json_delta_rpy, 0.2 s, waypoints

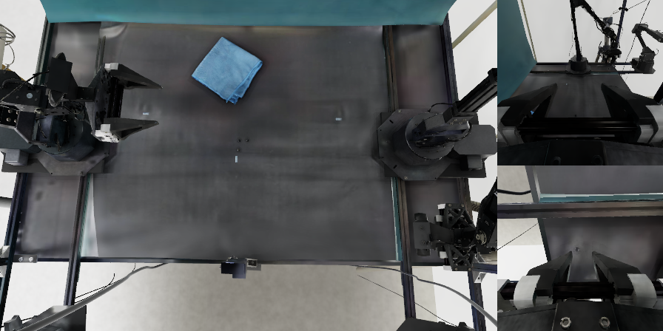R -251 -490 50, 1 0 -100, 100 -1 1, 29. L -4 175 295, -2 -100 -1, -100 2 1, 69. Camera -268 -18 925, 22 1 -98, 1 -100 0

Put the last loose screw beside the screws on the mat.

{"right": {"position": {"x": -8.4, "y": -11.5, "z": -4.5}, "rotation": {"roll": 0.1, "pitch": 0.3, "yaw": 1.0}, "grip": 0.43}, "left": {"position": {"x": 0.1, "y": -0.1, "z": 0.0}}}
